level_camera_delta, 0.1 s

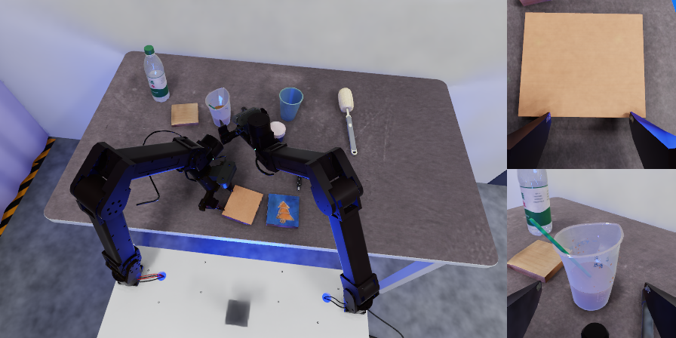R -45 762 670, -51 26 82, 85 -1 53, 90. L -65 854 418, 44 88 -16, -33 -1 -94, 68. Camera 879, 2 85 53, 100 -3 0

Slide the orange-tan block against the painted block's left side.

R500500500500500500501 L511506490500480503499
